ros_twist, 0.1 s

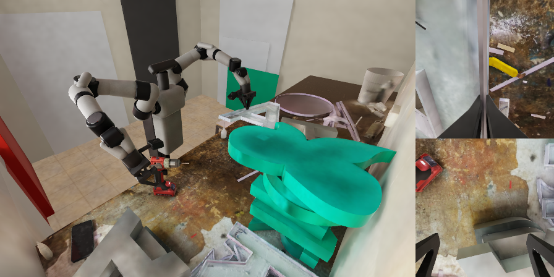R 331 -442 285, 22 30 -93, 95 -27 14, 89. L 388 233 303, 23 -4 -97, -88 42 -23, 4. Camera 793 -752 804, -47 68 -56, 83 56 0

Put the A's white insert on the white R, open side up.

right_twist: {linear: {x: -0.010, y: 0.135, z: 0.046}, angular: {x: 0.43, y: -0.09, z: -0.15}}
right_gripper: {position: 0.090}
left_twist: {linear: {x: -0.063, y: -0.135, z: -0.010}, angular: {x: 0.00, y: 0.02, z: -0.04}}
left_gripper: {position: 0.000}
